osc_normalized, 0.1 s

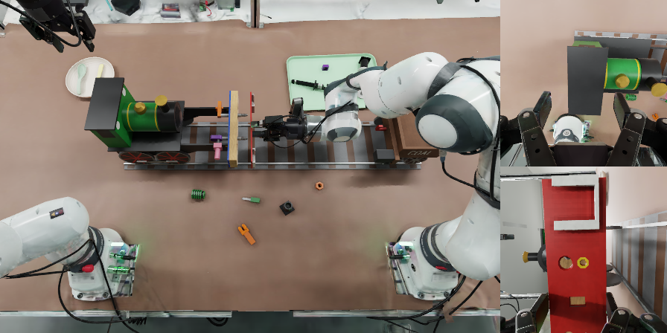R 379 19 140, 0 100 -1, 1 -1 -100, 64. L 445 457 457, -1 1 -100, 3 -100 -1, 70. Camera -92 21 1039, 35 1 -94, 0 -100 -1

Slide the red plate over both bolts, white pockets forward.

[0.000, 0.000, 0.000, 0.000, 0.000, 0.000, 0.45, 0.000, 0.000, 0.000, 0.000, 0.000, 0.000, -0.63]
